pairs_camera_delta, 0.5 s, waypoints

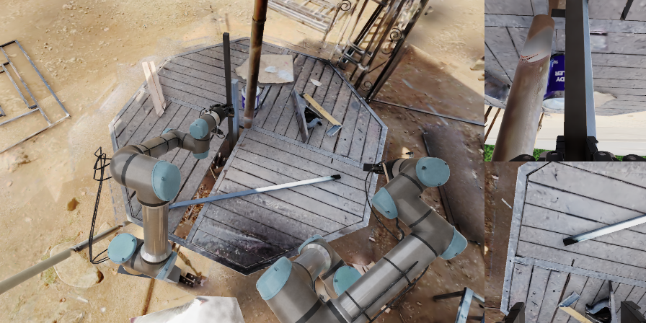R 505 29 988, 5 1 100, -99 -12 5, 87. L -69 -282 1359, 38 -49 78, -92 -32 24, 21. Camera 1298, 0 -49 -87

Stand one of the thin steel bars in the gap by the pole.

R: grip=+1 | L: position x=+2 y=+79 z=+132 rotation rx=-1.6 ry=+0.3 rz=-0.2 grip=-21
